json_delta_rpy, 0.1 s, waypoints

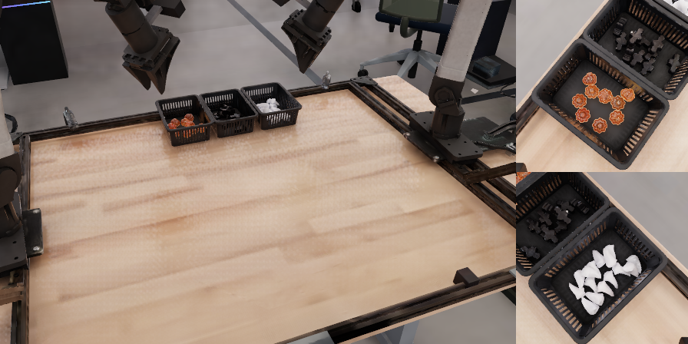R 230 -220 154, 35 36 -87, 72 -69 0, 39. L 238 142 154, 29 -40 -87, -80 -60 0, 38. Camera -727 264 595, 77 -29 -57, -35 -94 0

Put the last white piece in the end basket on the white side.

{"done": true}
